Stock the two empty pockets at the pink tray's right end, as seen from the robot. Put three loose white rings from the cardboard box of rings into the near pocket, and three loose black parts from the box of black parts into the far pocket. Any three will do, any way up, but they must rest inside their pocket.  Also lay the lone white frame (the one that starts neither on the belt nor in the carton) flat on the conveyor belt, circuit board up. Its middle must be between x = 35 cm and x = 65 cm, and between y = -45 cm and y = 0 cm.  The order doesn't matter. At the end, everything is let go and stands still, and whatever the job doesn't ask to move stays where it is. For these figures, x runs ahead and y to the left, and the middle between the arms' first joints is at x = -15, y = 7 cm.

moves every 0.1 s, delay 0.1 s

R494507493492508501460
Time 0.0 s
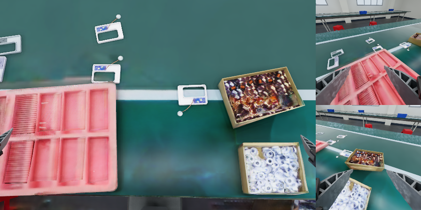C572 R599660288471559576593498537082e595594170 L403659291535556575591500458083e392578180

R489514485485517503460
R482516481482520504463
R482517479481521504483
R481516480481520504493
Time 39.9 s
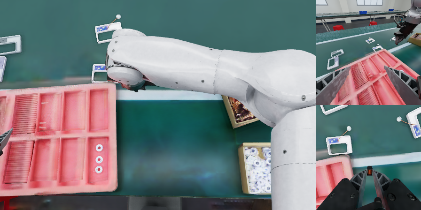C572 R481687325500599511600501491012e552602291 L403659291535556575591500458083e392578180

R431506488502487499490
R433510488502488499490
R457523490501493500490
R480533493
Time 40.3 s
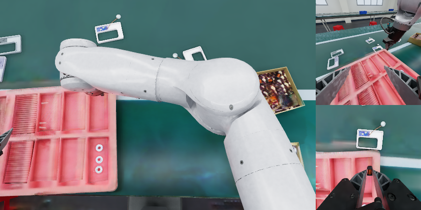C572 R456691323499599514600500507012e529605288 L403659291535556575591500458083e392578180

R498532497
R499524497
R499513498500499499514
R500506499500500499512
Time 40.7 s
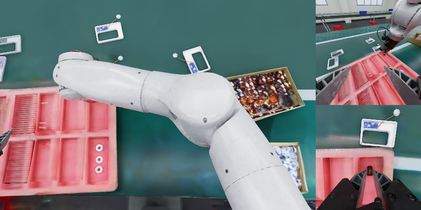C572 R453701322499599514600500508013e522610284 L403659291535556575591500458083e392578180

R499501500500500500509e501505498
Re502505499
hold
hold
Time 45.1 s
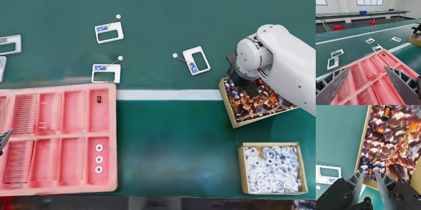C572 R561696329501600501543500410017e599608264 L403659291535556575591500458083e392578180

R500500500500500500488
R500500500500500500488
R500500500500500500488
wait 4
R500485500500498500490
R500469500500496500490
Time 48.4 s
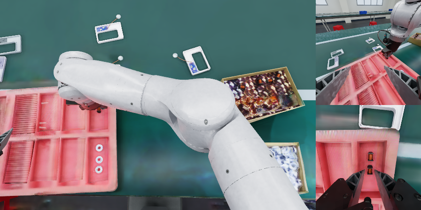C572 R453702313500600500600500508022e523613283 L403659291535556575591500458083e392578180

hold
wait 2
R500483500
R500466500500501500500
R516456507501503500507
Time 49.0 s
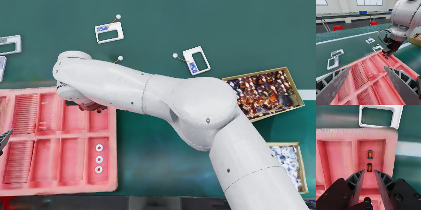C572 R453698312500600499600500508023e525612284 L403659291535556575591500458083e392578180

R534455511501505500507
R556473516501505500500
R567490519501504501500
R575500519500505500500
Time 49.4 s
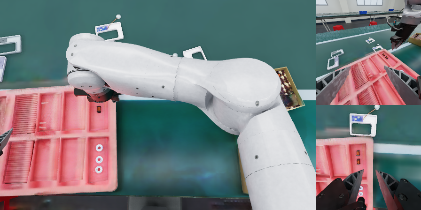C572 R468685314500600500600500504029e541606289 L403659291535556575591500458083e392578180

R575500518501506500500
R574499517501506500500
R575500516500505499500e559483490
R575500517500505499500e555481486
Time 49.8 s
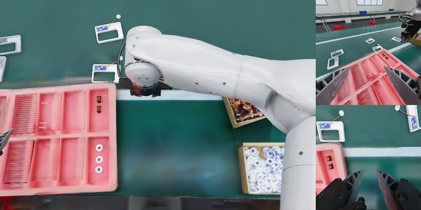C572 R496686318499600500600501498029e567604287 L403659291535556575591500458083e392578180

R575498517501505499500
R575499517501506500500
R574500516501506500500
R575500515500506499500
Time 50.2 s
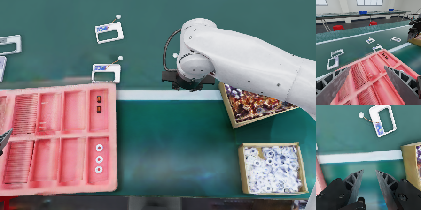C572 R521686323499600500600501493029e584599281 L403659291535556575591500458083e392578180

R574499514500505499500
R573499515501506499500
R574499515501506500500
R559499512500505500500
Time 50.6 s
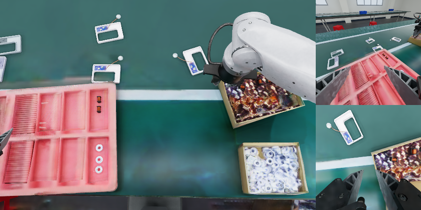C572 R549686327500600500599500488029e598596270 L403659291535556575591500458083e392578180

R547499509500505499500
R522499505
R509499503e502494499
R501498502e500494501
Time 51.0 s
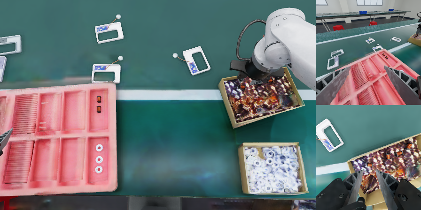C572 R568687329500600499599500483029e603595265 L403659291535556575591500458083e392578180

R501497502
R500498502
hold
hold
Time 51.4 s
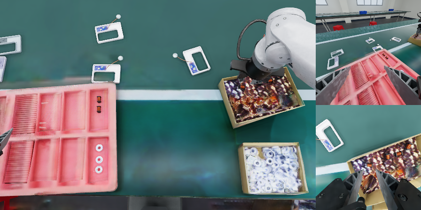C572 R568686330500600500599500483029e603594265 L403659291535556575591500458083e392578180

R499509501
R499519501
R499524498
R500523497
R500515498
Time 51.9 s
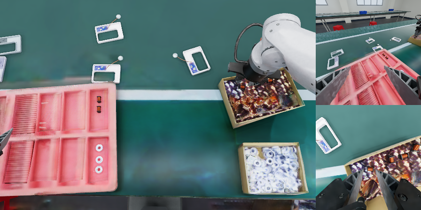C572 R568693331500600501598500483029e601596266 L403659291535556575591500458083e392578180

R500509498
R500504499500500500477
R500502499500500500477
R501501499500499500486
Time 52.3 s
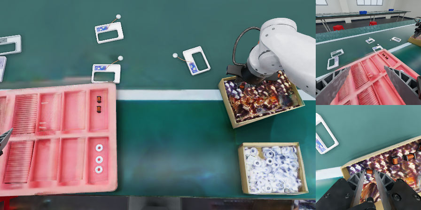C572 R568695330500600500598500482020e601598267 L403659291535556575591500458083e392578180

R501501499500499500487
R501501499500500500487
hold
hold
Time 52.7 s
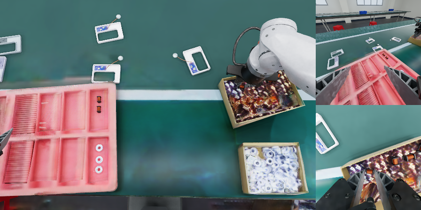C572 R568695330500600501599500483020e601598267 L403659291535556575591500458083e392578180

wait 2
R500484499
R499466499500499500490
R472468497501497500490
R445479492502496500490
R427491484501494501490
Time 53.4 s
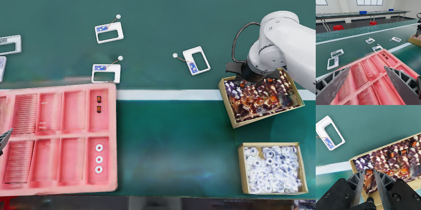C572 R562687328501600500599499484020e601595267 L403659291535556575591500458083e392578180

R427496484500494501490
R427499483500494501490
R426500483500494501490
R425500481500494501490
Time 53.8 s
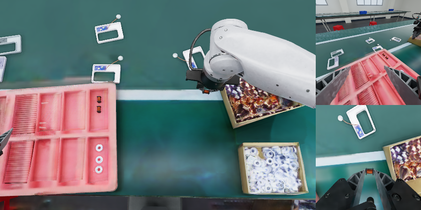C572 R534686322501600500599499490020e592596276 L403659291535556575591500458083e392578180

R425500481500493501490
R425500481500493501490e449505525
R425500482500495500490e444506522
R426500482501494500490
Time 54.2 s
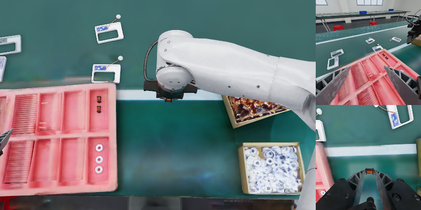C572 R509687316500600499600500495020e577599285 L403659291535556575591500458083e392578180

R425500480501494501490
R425500479500495501490
R425500479500495501490
R426503479500494500490
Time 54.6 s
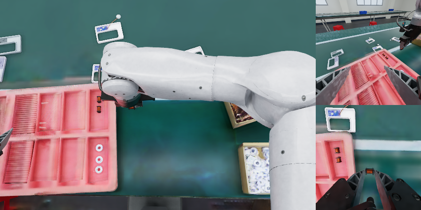C572 R478688310500600500600500502020e551603290 L403659291535556575591500458083e392578180

R428506479500495500490
R451520484499497501490
R475532490
R494531497e488522488
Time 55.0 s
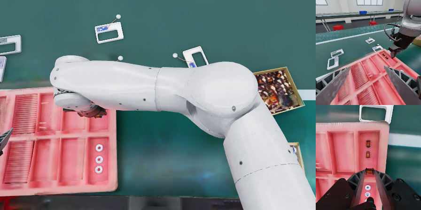C572 R455694305500600500600500507020e530608288 L403659291535556575591500458083e392578180

R497523497e493519490
R497512496499500500514
R497504498500500500511
R497499500500499501508
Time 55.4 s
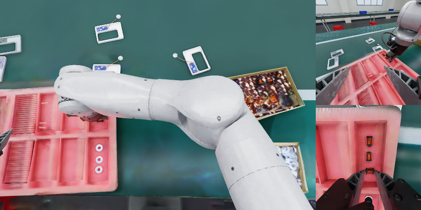C572 R455702305500600500600500507021e527613285 L403659291535556575591500458083e392578180

hold
hold
hold
hold
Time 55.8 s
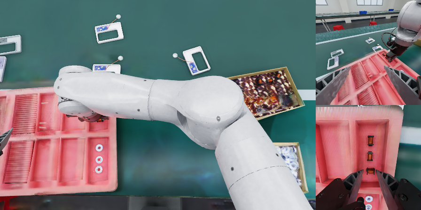C572 R454702304500600500600500508029e527613285 L403659291535556575591500458083e392578180

R500482500
R501465500
R514449500501500500520
R528443499501500500520
R531454501501500500511
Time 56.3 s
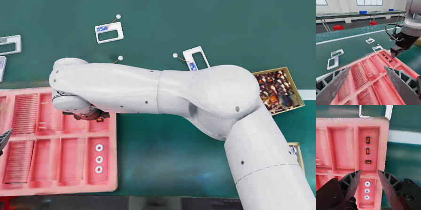C572 R456691303500600499600500508038e531609288 L403659291535556575591500458083e392578180

R530468502
R518485500
R507494502
hold
